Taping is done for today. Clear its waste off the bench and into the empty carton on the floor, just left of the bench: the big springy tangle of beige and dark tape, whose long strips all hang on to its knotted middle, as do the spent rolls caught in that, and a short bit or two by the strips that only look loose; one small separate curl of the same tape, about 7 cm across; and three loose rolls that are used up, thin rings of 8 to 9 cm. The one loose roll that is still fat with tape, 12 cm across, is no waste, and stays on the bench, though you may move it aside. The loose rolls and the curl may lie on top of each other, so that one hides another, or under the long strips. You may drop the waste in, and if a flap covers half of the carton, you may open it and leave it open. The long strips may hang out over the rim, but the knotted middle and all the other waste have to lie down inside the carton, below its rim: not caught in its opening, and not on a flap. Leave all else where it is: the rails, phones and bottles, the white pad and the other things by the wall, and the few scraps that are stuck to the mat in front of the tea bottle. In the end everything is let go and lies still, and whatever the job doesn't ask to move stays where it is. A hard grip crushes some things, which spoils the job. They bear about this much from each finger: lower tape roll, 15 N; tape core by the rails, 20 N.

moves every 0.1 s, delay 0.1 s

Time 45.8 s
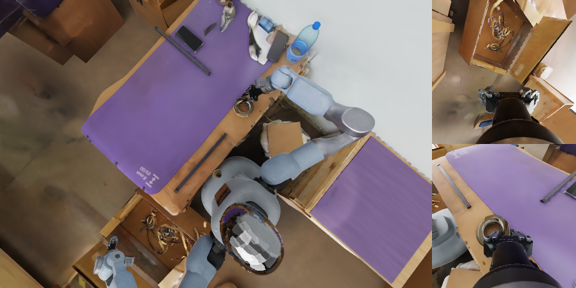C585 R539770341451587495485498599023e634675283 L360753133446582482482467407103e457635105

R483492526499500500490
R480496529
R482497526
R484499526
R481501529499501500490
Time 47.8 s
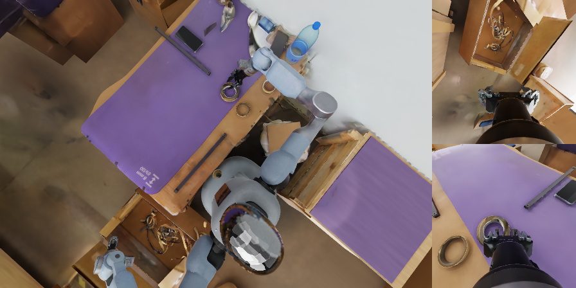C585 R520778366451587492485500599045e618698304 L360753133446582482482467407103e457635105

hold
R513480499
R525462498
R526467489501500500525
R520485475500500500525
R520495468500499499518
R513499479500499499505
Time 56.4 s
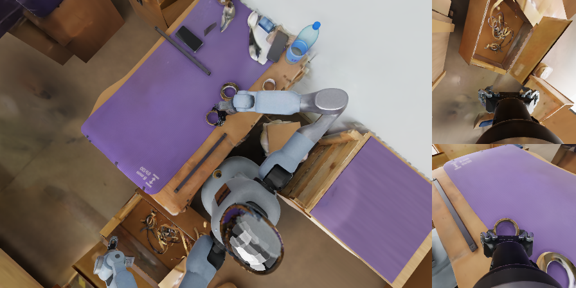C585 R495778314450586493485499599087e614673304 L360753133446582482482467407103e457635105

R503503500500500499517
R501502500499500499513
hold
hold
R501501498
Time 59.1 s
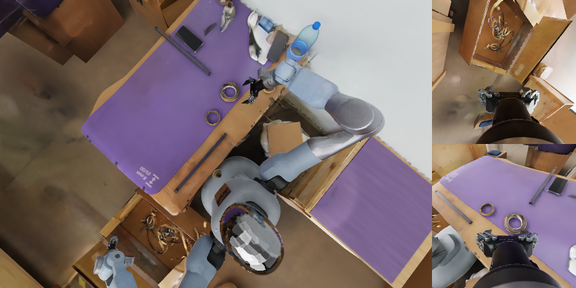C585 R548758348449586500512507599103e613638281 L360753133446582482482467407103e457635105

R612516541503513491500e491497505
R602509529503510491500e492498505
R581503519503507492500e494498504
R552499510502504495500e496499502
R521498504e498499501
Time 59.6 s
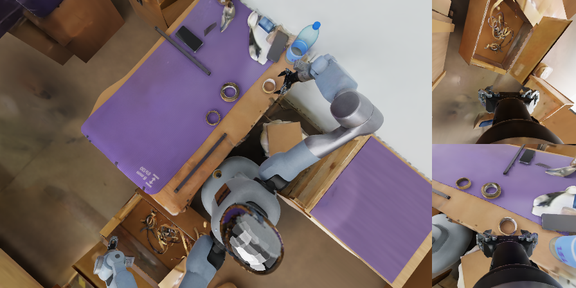C585 R590763360460591511527501596103e609637283 L360753133446582482482467407103e457635105

R505500502
hold
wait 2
L500500502e500500500
L500500507502500500500e499499502
L500500515504500499500e498497505
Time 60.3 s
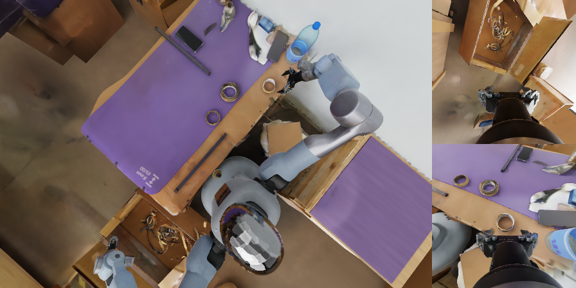C585 R593762361461591511528500596103e609637283 L360753134446582482482468407103e457635105

L501500523505500499500e496495509
L500499531507499499500e494494512
L502500539509499498500e492493515
L502499546510499498500e491493517
L504500553511499497500e489493520
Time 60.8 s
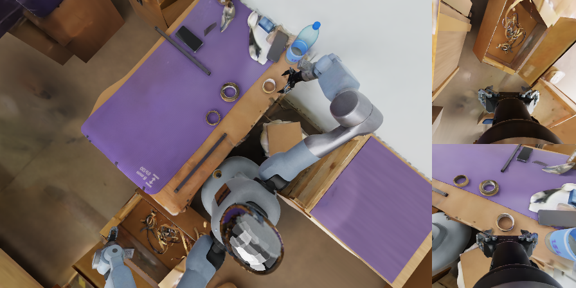C585 R593762361461591511528500596103e609637283 L361754152450586494484484403103e453633111

L506501561513499497500e487493522
L509501567514499496500e486494525
L514503572514499494500e484495527
L518504578515499494500e482497530
L523505583516499493500e481498531
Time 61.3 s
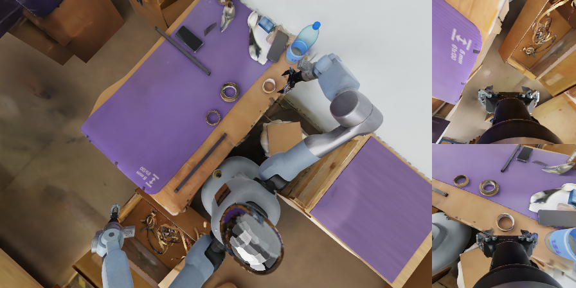C585 R593762361461591511528500596103e609637283 L368755188458589517488513402103e446631124

L529507585516498491500e480501533
L533507587516498489500e479503535
L539508588516497488500e479506536
L545509586516496487500e478509537
L552510584515496485500e479511537
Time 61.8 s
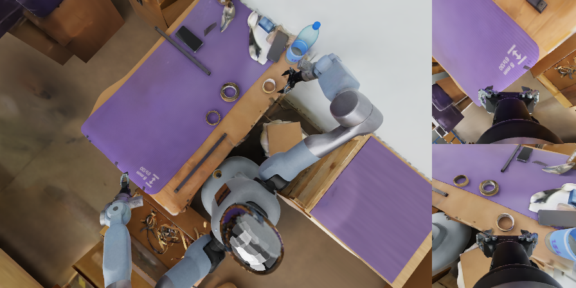C585 R593762361461591511528500596103e609637283 L387758233474587542502544410103e436633141

L555510580514494484500e479514537
L559510576513493483500e479518537
L564511570511493481500e480520536
L566510565509493480500e481523536
L567509559508492479500e482525535
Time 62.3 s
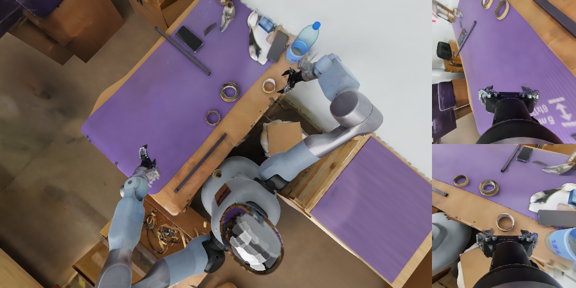C585 R593762361461591511528500596103e609637283 L414763267492581558529557423103e427640157

L567508552507491479500e484526533
L567508545504492479500e486528531
L567507539502492479500e487529529
L565504533501491479500e489530527
L564503527500492479500e491529524
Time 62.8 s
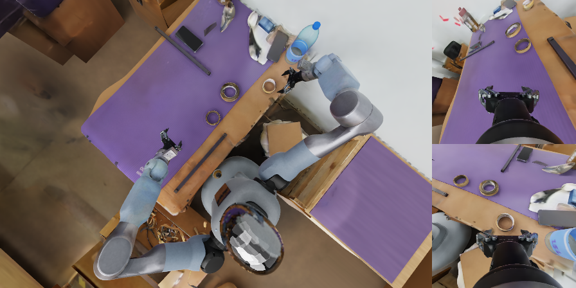C585 R593762361461591511528500596103e609637283 L447766290511575565563545436103e420654172

L560502522499493481500e492529522
L555502517497494482500e494528520
L552500513497495483500e495526518
L546498511497495485500e497523516
L541498508496496486500e498521514
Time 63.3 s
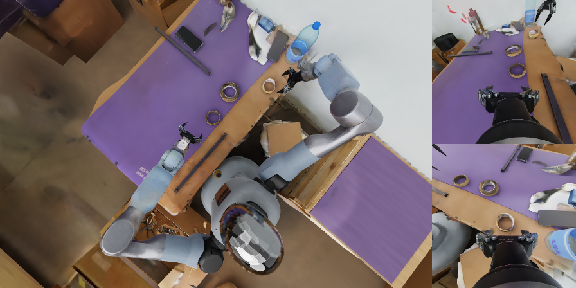C585 R593762361461591511528500596103e609637283 L475767299527572564582518445103e416667182

L534497506497497489500e498518511
L526497504497498491500e499515508
L521498502498499493500e499511506
L512498502499499496500e500506504
L505499501e500502503
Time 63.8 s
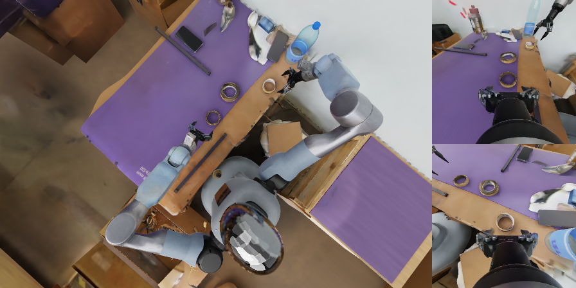C585 R593762361461591511528500596103e609637283 L489766301537569562586500449103e416675188

L502500501
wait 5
L507508509
L513516517
L515520520
L513519522
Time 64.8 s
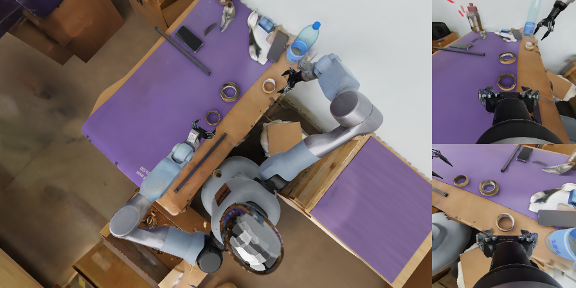C585 R593762361461591511528500596103e609637283 L493770306537569562586500449103e417678193

L511519520
L509519518e505527517
L506516514e503527511
L506512511
L503505506500500500495
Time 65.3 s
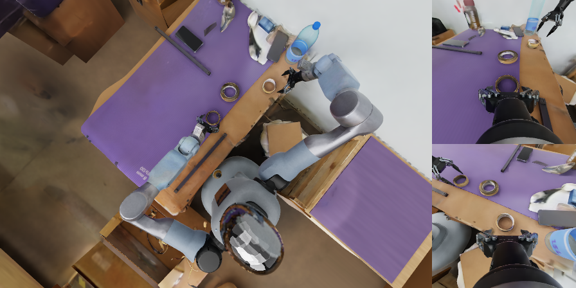C585 R593762361461591511528500596103e609637283 L498779314537570562586500449103e420688202

L500502502500500501495
L499500501500500500494
L500500500500500500494
L499500500500500500494
L500500500500500500494
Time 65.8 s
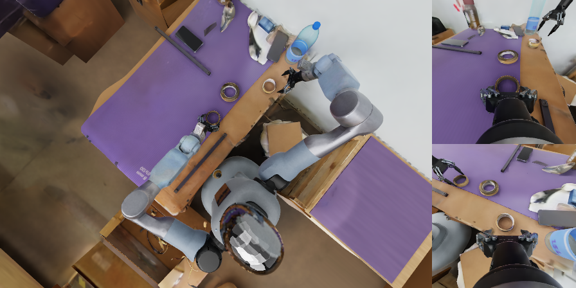C585 R593762361461591511528500596103e609637283 L499780315537570562586500449095e421689203

L500500500500500500494
L500500500500500500494
L500500500500500500494
L500500500500500500494
L500500500500500500494
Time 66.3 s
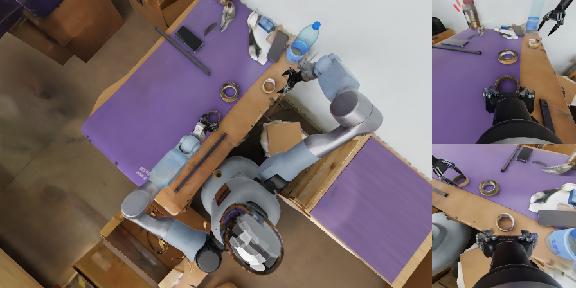C585 R593762361461591511528500596103e609637283 L499780315537570562586500449087e421689203

L500500500500500500495
L500500500500500500495
L497477495500500500507
L494454491
L493439491e491469476
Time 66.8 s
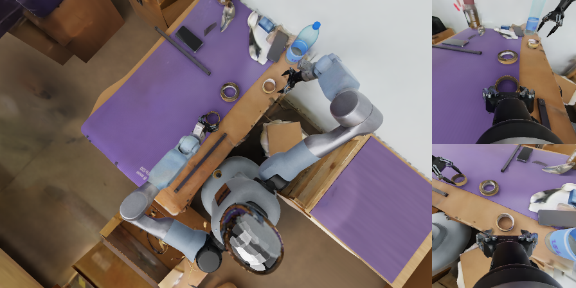C585 R593762361461591511528500596103e609637283 L497772313537570561586499449087e420685201

L495440490e494467477
L498464494
L499487499
hold
hold
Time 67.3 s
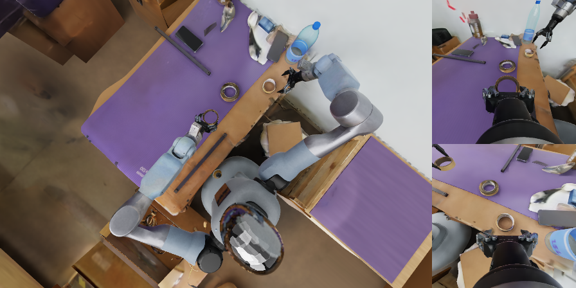C585 R593762361461591511528500596103e609637283 L496756311537569562586500449087e418676193

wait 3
L488498491500498500500
L476497481500497500500
L471497478500497501500
L482499484e497486481
L482498484501498500500e498484480
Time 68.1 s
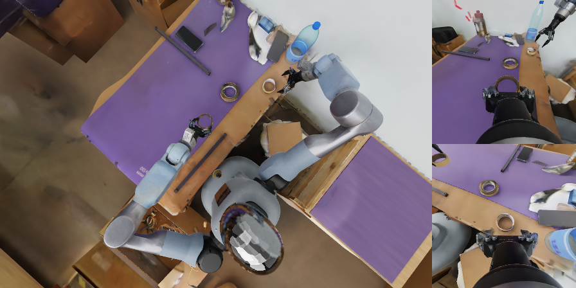C585 R593762361461591511528500596103e609637283 L487756303534570563588500452087e414674183

L475498480501497500500
L471498477500497500500
L482498485
L482498485500498500500
L477498480500497500500e499490473
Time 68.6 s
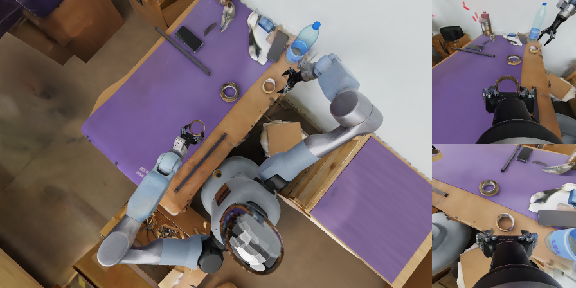C585 R593762361461591511528500596103e609637283 L476755295532569565589500455087e413670171

L471498477500497501500e500489468
L480498484
L481498485500498500500
L477498480500497500500
L471498477500497500500
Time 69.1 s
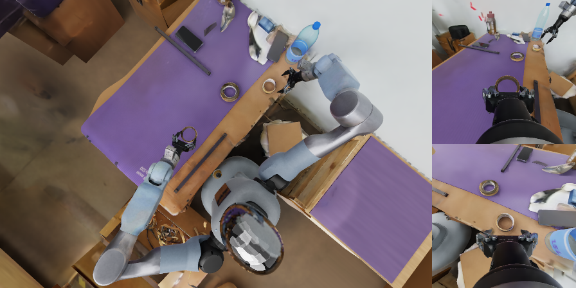C585 R593762361461591511528500596103e609637283 L463754284529569566592500460087e412667157

L482498484
L481498485500497500500e504494479
L477498479e505494473
L471498476500497501500
L480498485500497501500
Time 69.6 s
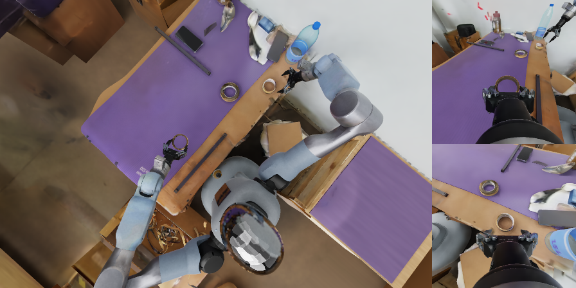C585 R593762361461591511528500596103e609637283 L452753275527570567593500463087e413667143

L482499484500498500500
L478499479500498500500
L471499476500496500500
L481498484
L482498484500497500500
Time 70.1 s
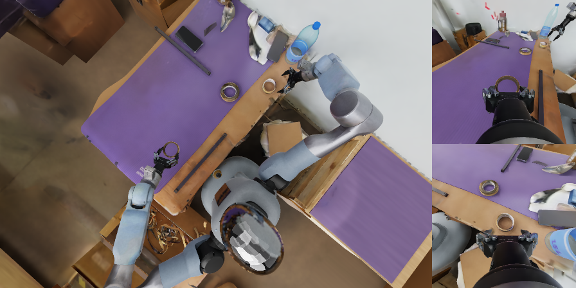C585 R593762361461591511528500596103e609637283 L441752265524570568594500467087e416669129

L477498479500497500500e510501475
L473498475501496500500e513502471
L479499483501497501500
L480499483500497501500
L477498479500497500500
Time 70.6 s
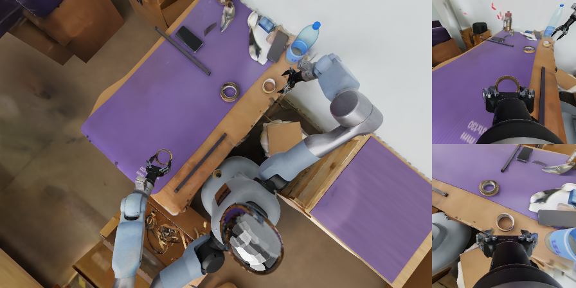C585 R593762361461591511528500596103e609637283 L431752255520570569596500472087e421671117

L472498476500496500500
L479499484
L480498483501497501500
L477499477501497500500
L473499474500496500500e515515476
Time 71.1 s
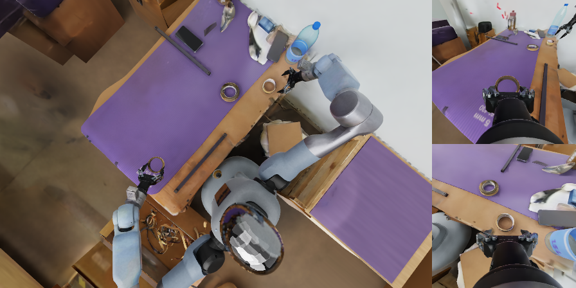C585 R593762361461591511528500596103e609637283 L421752244517570570597500476087e426678106

L480499483500496501500e510507486
L481498482501496500500
L478500476500497500500
L473500473500496500500
L480498483501496501500
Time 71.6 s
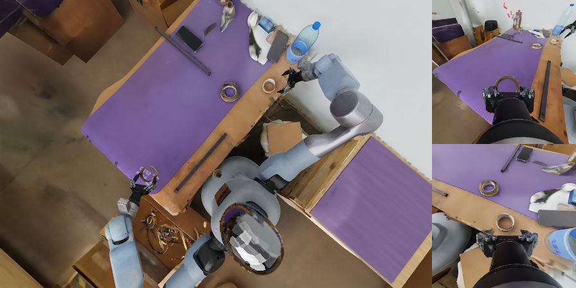C585 R593762361461591511528500596103e609637283 L409752230513570570598500482087e434688095

L481499482501496500500
L480500475500496500500
L474499472501495500500
L482496483501497501500
L482498481501496501500
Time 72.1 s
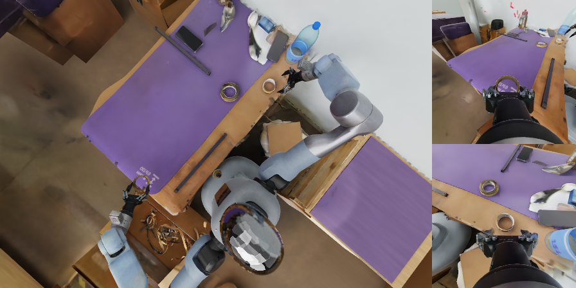C585 R593762361461591511528500596103e609637283 L400753219509570571599500488087e441701088

L480499475501496501500
L476500471501495500500
L483499480500497500500
L483501479500497500500e509502495
L481502473500496500500e511503493
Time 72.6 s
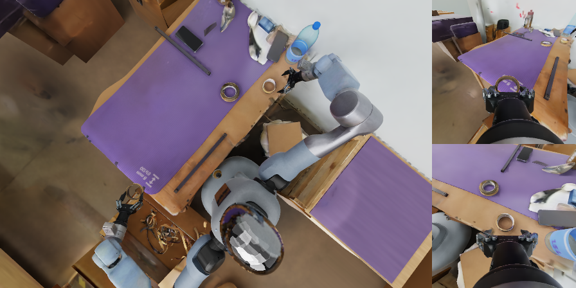C585 R593762361461591511528500596103e609637283 L393753209505569572600500492087e447710085

L477503467500495500500
L484502478500497500500
L484502478500497500500
L482504473500497501500
L478505468500495500500e510499494
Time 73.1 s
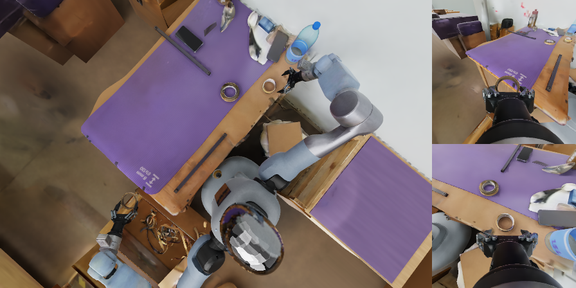C585 R593762361461591511528500596103e609637283 L384755194501570572600500498087e452712083

L485503478500497500500e506494495
L485507477500497500500
L484509472500497500500
L481511466500495500500
L486507477500496500500
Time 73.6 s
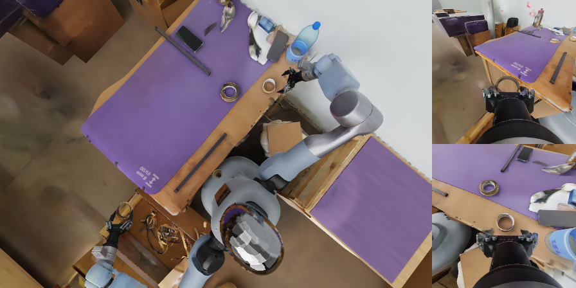C585 R593762361461591511528500596103e609637283 L377758181497569572600500503087e456712081

L487509478500497500500e504494496
L486512473500497501500e505492496
L483517467499495500500
L489511477499497500500
L490513478499497500500
